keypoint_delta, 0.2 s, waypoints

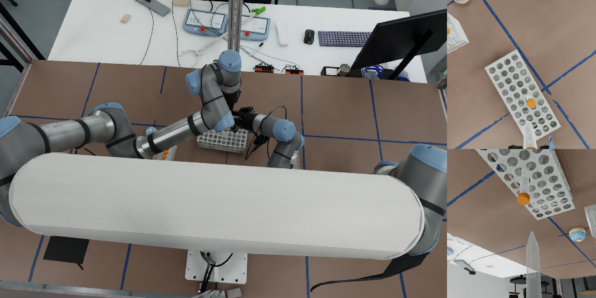R 31 1103 661, -64 55 53, -63 0 -77, 36. L 23 1072 669, 0 100 0, 64 0 77, 20. Camera 1394, 0 91 42, 100 0 0

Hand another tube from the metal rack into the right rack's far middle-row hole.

R501500500498496501498496502 L500500501486500483512501515
